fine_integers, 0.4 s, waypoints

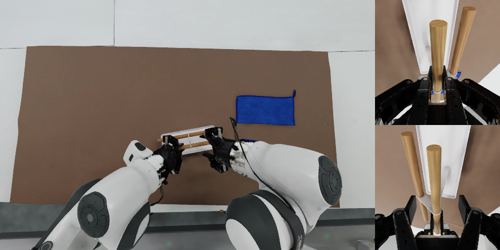R 417 -82 217, 11 46 -88, -96 -16 -21, 65. L 408 2 199, 26 -37 -89, 96 19 20, 16. Camera 444 -19 752, 9 -1 -100, 1 -100 1
41709,-8175,21733,-20904,16790,2860,6461,40828,155,19858,17467,20291,-1600,1572

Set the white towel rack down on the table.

42213,-7044,20131,-20983,16644,2962,6396,40752,245,19944,17455,20291,-1545,1
